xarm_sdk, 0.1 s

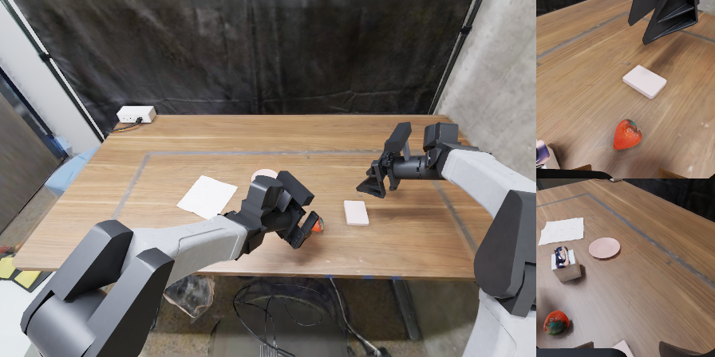R 511 -236 120, 49 73 -49, 82 -57 -2, 71. L 399 -46 71, 50 -70 -52, -81 -59 1, 72. Camera 37 18 637, 68 2 -73, 2 -100 -2
right.set_servo_cartesian([511.4, -235.9, 119.9, -177.3, -60.8, 53.1])
right.set_gripper_position(814)
left.set_servo_cartesian([399.3, -46.4, 70.7, 178.7, -58.8, -53.1])
left.set_gripper_position(825)

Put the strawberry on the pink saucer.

right.set_servo_cartesian([511.1, -237.6, 127.6, -179.3, -61.2, 54.6])
right.set_gripper_position(829)
left.set_servo_cartesian([401.4, -51.3, 69.3, 179.0, -59.3, -52.8])
left.set_gripper_position(829)
